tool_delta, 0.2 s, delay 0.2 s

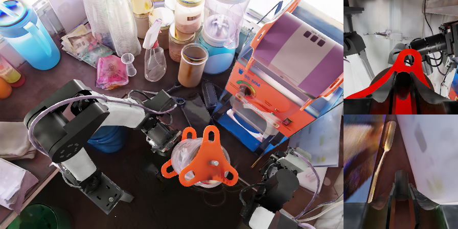R 342 780 168, 55 35 76, 81 0 -58, 18. L 48 721 150, 67 42 -61, 66 3 75, 17. Camera 798, 0 92 38, 100 0 0

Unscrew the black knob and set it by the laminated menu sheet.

R497500499501498500515 L500500500500500500483
